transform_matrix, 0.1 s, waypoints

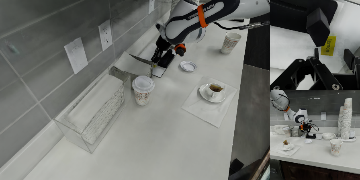R 751 69 37, 28 23 -93, -58 82 2, 49. Camera 271 601 576, 51 -43 -74, -64 -77 1
matrix: -0.767 -0.575 0.285 0.751 -0.529 0.818 0.226 0.069 -0.363 0.022 -0.932 0.037; gripper: 0.049

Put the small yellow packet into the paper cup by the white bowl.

matrix: -0.766 -0.567 0.302 0.759 -0.527 0.823 0.212 0.072 -0.369 0.003 -0.929 0.023
